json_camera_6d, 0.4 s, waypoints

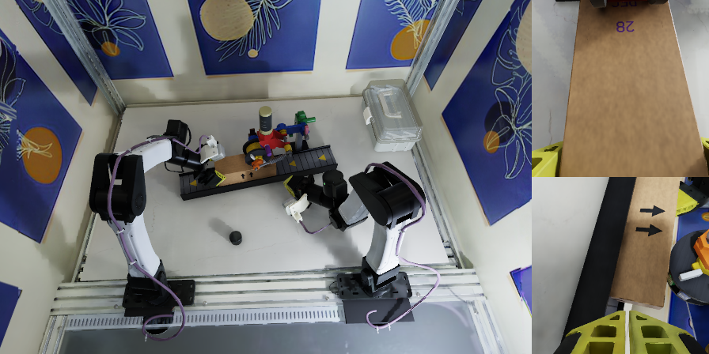R 69 20 1007, -78 -29 56, -27 -64 -72, 0. L -149 -27 1037, 75 23 62, 20 81 -55, 72. Camera 941, -3 -53 -85
{"right": {"position": [0.069, 0.020, 1.007], "rotation": [-0.567, 0.710, -0.418, -0.272, -0.640, -0.719], "gripper": 0.000}, "left": {"position": [-0.149, -0.027, 1.037], "rotation": [0.628, -0.531, -0.568, 0.195, 0.815, -0.546], "gripper": 0.072}}

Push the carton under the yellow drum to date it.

{"right": {"position": [0.068, 0.021, 1.006], "rotation": [-0.563, 0.709, -0.425, -0.275, -0.645, -0.713], "gripper": 0.000}, "left": {"position": [-0.191, -0.017, 1.033], "rotation": [0.666, -0.515, -0.540, 0.210, 0.824, -0.527], "gripper": 0.068}}
